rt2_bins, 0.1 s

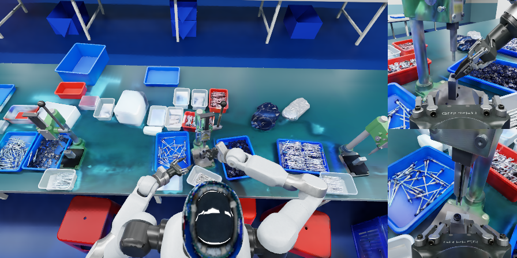R 532 -5 113, 48 50 -72, 73 -68 1, 24. L 444 89 153, 68 -64 -36, -68 -73 0, 60. Camera -101 36 1273, 57 3 -82, 5 -100 1

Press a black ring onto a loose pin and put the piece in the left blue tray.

0 121 122 136 113 117 149 219 128 128 128 128 128 128 106
